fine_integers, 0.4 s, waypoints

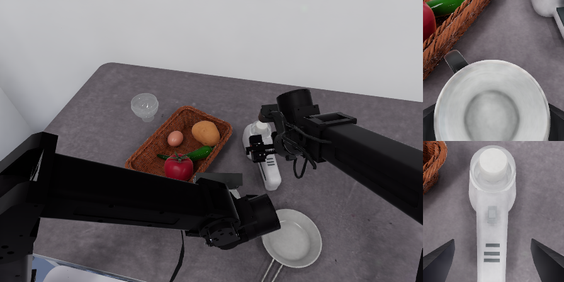R 415 -139 124, 54 18 -82, 32 -95 0, 71. L 276 -31 72, 67 10 -73, 16 -99 1, 82. Camera -24 -58 631, 65 11 -75, 17 -99 0
41491,-13940,12368,-28780,-4694,-8920,7106,27642,-3146,7219,-28688,-2346,-11261,8206

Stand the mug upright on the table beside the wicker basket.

44148,-13048,8257,-28803,-4654,-8934,6970,27530,-3047,7061,-28725,-2194,-11100,8780
